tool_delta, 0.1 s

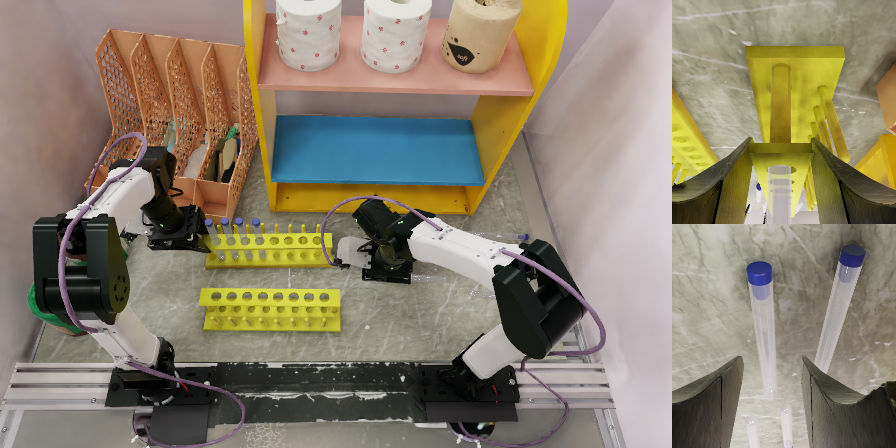R 170 889 426, -3 98 22, 6 -22 97, 38. L -257 863 471, 13 99 0, -3 1 100, 37. Camera 942, 3 85 52, 100 -4 0

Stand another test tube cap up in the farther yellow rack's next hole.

R498501522499502501501 L500500500500500500481
